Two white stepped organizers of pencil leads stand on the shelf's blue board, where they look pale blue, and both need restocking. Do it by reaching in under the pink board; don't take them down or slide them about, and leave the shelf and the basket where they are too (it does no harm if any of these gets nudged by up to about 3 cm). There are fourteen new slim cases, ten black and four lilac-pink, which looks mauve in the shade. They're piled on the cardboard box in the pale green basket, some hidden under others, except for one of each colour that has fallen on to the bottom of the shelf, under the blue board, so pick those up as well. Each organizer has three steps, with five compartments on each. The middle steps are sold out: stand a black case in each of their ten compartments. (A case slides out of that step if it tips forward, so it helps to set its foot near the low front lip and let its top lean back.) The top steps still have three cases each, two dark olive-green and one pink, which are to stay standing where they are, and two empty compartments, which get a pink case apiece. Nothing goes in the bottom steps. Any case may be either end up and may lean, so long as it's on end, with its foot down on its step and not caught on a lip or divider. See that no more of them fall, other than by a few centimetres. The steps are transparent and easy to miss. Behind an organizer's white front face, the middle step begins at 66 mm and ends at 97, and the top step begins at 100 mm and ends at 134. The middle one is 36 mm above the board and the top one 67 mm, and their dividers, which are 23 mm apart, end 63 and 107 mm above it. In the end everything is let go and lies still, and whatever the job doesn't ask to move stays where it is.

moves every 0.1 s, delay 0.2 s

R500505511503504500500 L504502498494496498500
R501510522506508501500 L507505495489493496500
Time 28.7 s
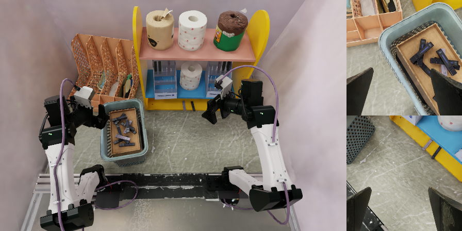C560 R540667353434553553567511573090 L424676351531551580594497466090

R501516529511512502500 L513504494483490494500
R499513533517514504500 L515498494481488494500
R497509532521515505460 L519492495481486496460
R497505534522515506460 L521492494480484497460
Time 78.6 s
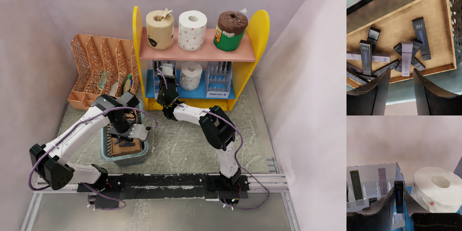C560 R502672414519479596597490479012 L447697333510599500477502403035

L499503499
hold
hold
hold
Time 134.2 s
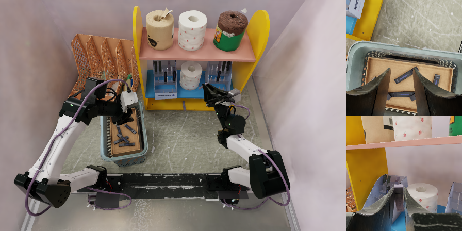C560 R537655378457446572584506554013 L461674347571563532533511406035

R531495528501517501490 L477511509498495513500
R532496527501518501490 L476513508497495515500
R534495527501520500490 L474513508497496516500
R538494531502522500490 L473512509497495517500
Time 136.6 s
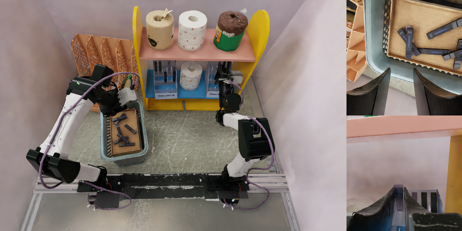C560 R558659411493448585599506511013 L439680355524592531535521409035

R501503502 L497505500
R500503502 L498504500
R500503502 L499503499
R500502501 L500502499
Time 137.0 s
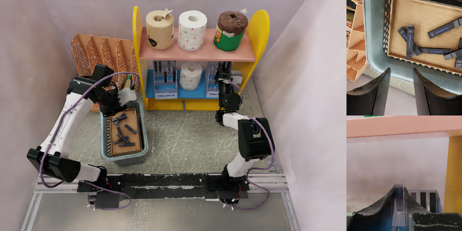C560 R558659411495448585599505509013 L438681356523593530535521409035

L500502498
L500502499
L500502499
L500502499
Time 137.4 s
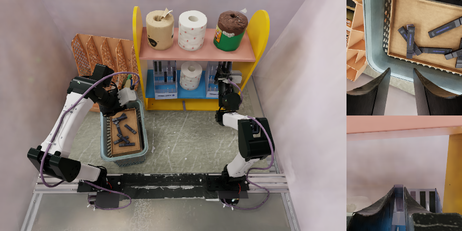C560 R558659411495449586599505509013 L438681356523593530535521409035

L500502499
hold
hold
hold
hold
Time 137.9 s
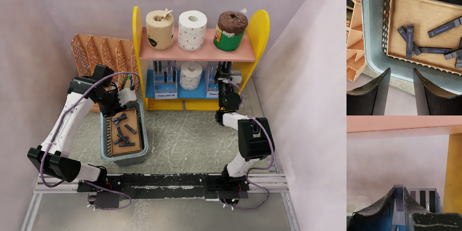C560 R558659411495449586599505509013 L438681355523593529535520408035

R496499506501499500490 L500512499495500501500
R493498511501498500490 L500523498490500502500
R492498511 L501524498490500502500
R491500510 L501525499489500503500
R492501508 L501521499491500502500
R493501508501498500490 L501519500491500502500
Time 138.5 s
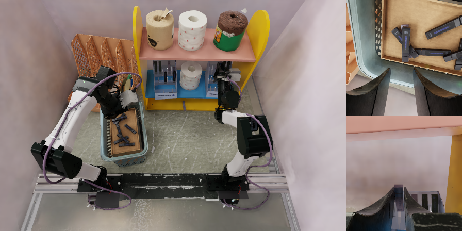C560 R557659414494448586599505509013 L438687355521595522534514407035

R494502508 L501519499492500502500
R495501505 L501514499494500501500
R495500504 L501511498495500501500
R494499503 L501509500496500501500
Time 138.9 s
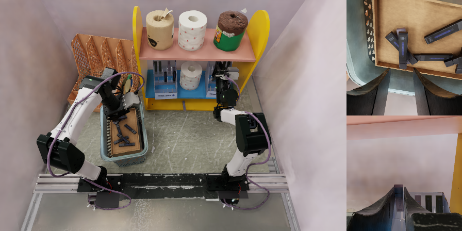C560 R555660417494449586599505510013 L438693355518597513534506406035

R494500504501498500490 L501510501495500501500
R495500504 L501511500495500501500
R495500504 L502509501496500501500
R495501504501498500490 L502506502497500501500
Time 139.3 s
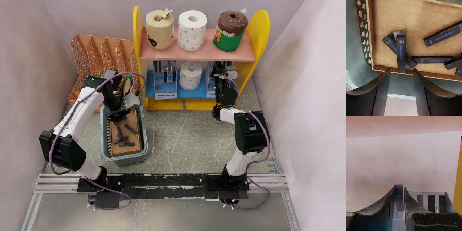C560 R554661418493449586599505511013 L437696355517598510534503406035

R495501503 L502503503
R496499501 L502502502
R496497499 L501500502
R496497499 L501499502
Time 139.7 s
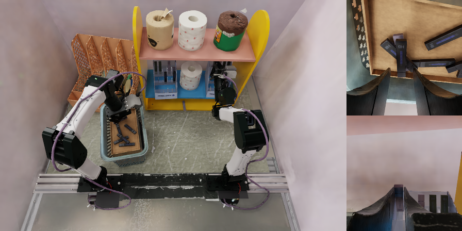C560 R554662419493450586599505511013 L438698355516598506534500406035

R496497499 L501499502
R497497499 L502499502
R498497499 L501498502
R498497499 L501498502
R498498499 L501498502
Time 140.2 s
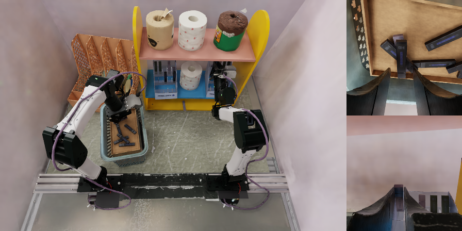C560 R554662420493450586599505511013 L438698355516598506534500406035

R499499499 L501498502
L501498502
hold
hold
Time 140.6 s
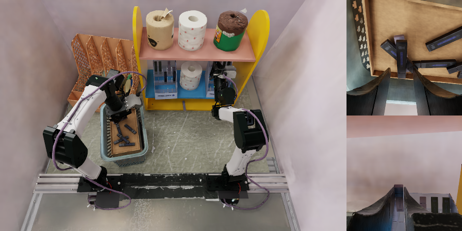C560 R553661419492449585599505512013 L438698355516598506534500406035

hold
hold
hold
R500507502497500500490 L500499499500500499472
R500514503495501499490 L500499499500500499472
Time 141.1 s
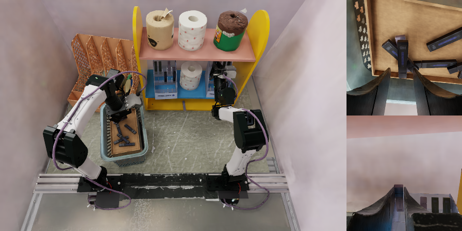C560 R553661419492448585599505513013 L438698356516598506534500406035

R500522505491501498490 L500500499500500499481
R499530507487501498490 L500500500500500499495
R499536509482500497490 L500493500503500499495
R499538509478500496490 L500487499506500498495
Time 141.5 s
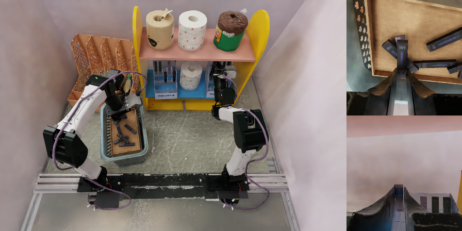C560 R553662420492449586599505513013 L438698356516598506534500406013

R499531506481500497490 L501480499508500497490
R500519502486500498490 L500475499510500497490
R500505498492501498490 L500474499511500497490
R501498496495501499490 L500478498509500497490
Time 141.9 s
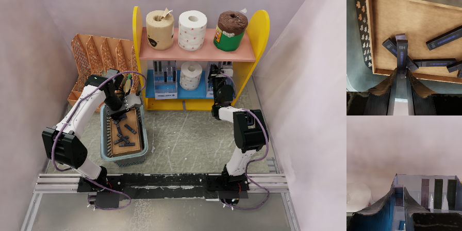C560 R552672423490465593599504512013 L438696356517598509534503406013

R501497497496501499490 L500485497506500498490
R501496497 L500487498505500498490
R501495497499501499490 L500487498505500498490
R501494498 L500486498506500498490
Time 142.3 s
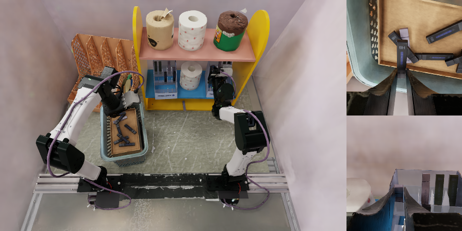C560 R552673423490469595599504512013 L438691356519597516534509407012

R501494498502500500490 L500484497507500498490
R501494498 L500486498506500498490
R501494498 L500489498504500498490
R501494499 L500493499503500499490
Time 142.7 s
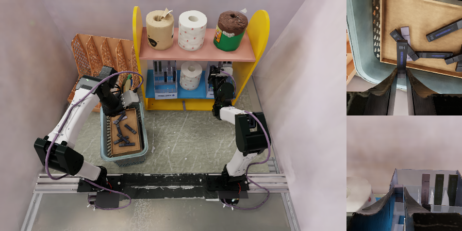C560 R552673422489471595599504512013 L438688356520596520534512407012

R501494499 L500495499
R501494499 L500495498
R501494499 L500496498
R501494499 L500496498
R501494499 L500496499
R501494499 L500498499
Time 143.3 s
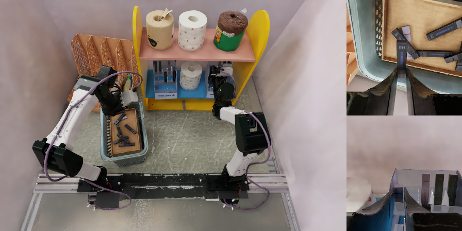C560 R552673422489471595599504512013 L438687356521595522534514407012

R501494499
R501496499
R501498500
hold
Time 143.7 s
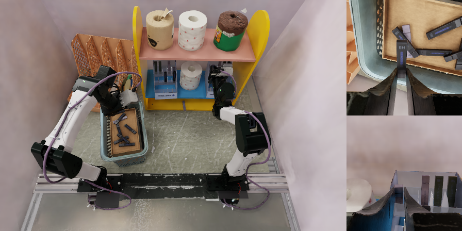C560 R552672422489470595599504512013 L438686355521595523535515407012

R501502500
R500503500
R500503500
R500503500
R501502501
R500502500
R500502500
R500502500
R500502500499501500514 L506497501502498494490
R500502500499501500507 L512492502504496488490
R500499500500500500506 L517489501507494482490
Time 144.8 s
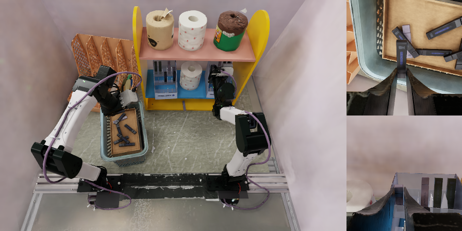C560 R552671422490469594599504512013 L438686355521595523535515407013

R500495500501500500500 L521488500509493477490
R501491490 L523490500508492474490
R502488479502500500500 L526493500506492472490
R502488465502499500500 L528495503504493472490
